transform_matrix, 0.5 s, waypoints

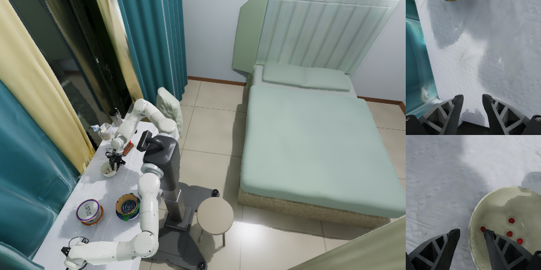R 434 -63 59, 21 47 -86, 97 -18 14, 31. L 363 553 193, 53 -6 -85, -83 18 -53, 23. Camera -374 658 1519, 10 -62 -78, -99 -16 0
right matrix: 0.086 0.974 0.209 0.434 0.866 -0.177 0.467 -0.063 0.492 0.141 -0.859 0.059; gripper: 0.031
left matrix: -0.185 -0.828 0.529 0.363 -0.982 0.182 -0.058 0.553 -0.049 -0.530 -0.847 0.193; gripper: 0.023

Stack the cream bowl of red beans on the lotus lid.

right matrix: 0.083 0.974 0.209 0.435 0.863 -0.175 0.473 -0.057 0.498 0.141 -0.856 0.054; gripper: 0.030
left matrix: -0.183 -0.829 0.529 0.363 -0.982 0.180 -0.058 0.553 -0.048 -0.530 -0.847 0.193; gripper: 0.024
